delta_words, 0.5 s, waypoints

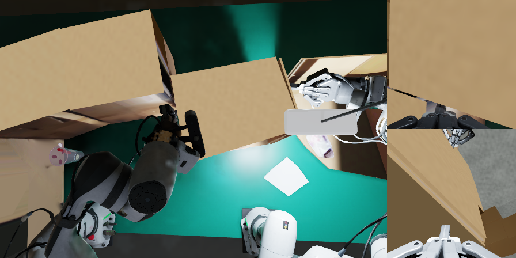R 224 741 202, -96 24 17, -9 -81 58, 0. L -134 727 124, -1 82 58, 17 57 -80, 1. Camera 1257, -10 99 10, 99 10 0

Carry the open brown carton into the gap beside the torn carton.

R left 50 up 40 away 60 tipnear 5 cw 2 tipright 3 L right 20 up 30 away 60 cw 2 tipright 3 close 1
